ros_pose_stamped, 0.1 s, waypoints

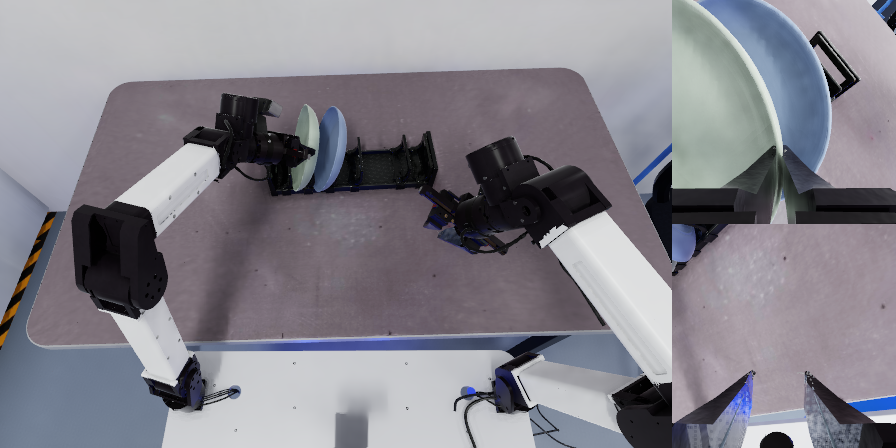R 235 -146 224, 29 40 -87, -37 -79 -49, 30. L 447 77 172, 40 -71 -58, -56 -69 45, 3. Camera -87 6 818, 49 2 -87, 1 -100 -2
right_pose: {position: {x: 0.2346, y: -0.1461, z: 0.2239}, orientation: {x: -0.942, y: 0.219, z: -0.099, w: 0.235}}
right_gripper: {position: 0.0297}
left_pose: {position: {x: 0.4466, y: 0.0774, z: 0.1716}, orientation: {x: 0.865, y: -0.204, z: 0.312, w: 0.336}}
left_gripper: {position: 0.0034}

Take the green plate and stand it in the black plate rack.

right_pose: {position: {x: 0.2345, y: -0.1465, z: 0.2234}, orientation: {x: -0.942, y: 0.222, z: -0.099, w: 0.232}}
right_gripper: {position: 0.0308}
left_pose: {position: {x: 0.4451, y: 0.0761, z: 0.1655}, orientation: {x: 0.868, y: -0.209, z: 0.307, w: 0.328}}
left_gripper: {position: 0.0000}
